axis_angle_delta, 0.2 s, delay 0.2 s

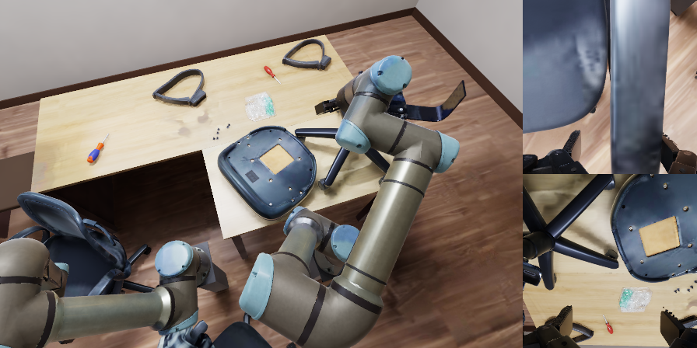R 379 -261 440, 50 9 -86, -20 98 -1, 87. L -172 775 -86, 0 -1 -100, -55 -83 1, 76. Camera -165 -5 1083, 46 -2 -89, -8 -100 -2

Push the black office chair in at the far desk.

right gripper: 8.8
left position: -0.9 4.7 -0.1; rotation: 0.00 0.00 -1.00 6.1; gripper: 7.6
